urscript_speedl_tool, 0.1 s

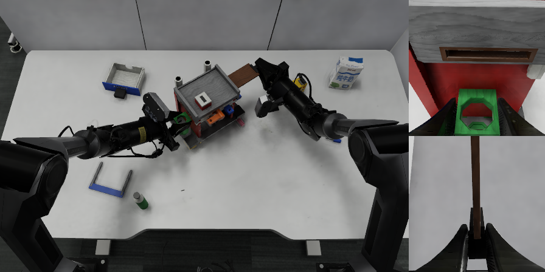R 146 692 537, -59 0 81, 0 -100 0, 14. L -61 746 398, 72 50 49, 57 -1 -82, 32. Camera 840, 0 90 43, 100 0 0

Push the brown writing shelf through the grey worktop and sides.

speedl(in_tool([0.025, -0.002, -0.002, 0.00, 0.00, 0.00]), a=5) # right
rq_move(255) # right
speedl(in_tool([0.000, 0.000, 0.000, 0.00, 0.00, 0.00]), a=5) # left
rq_move(255) # left
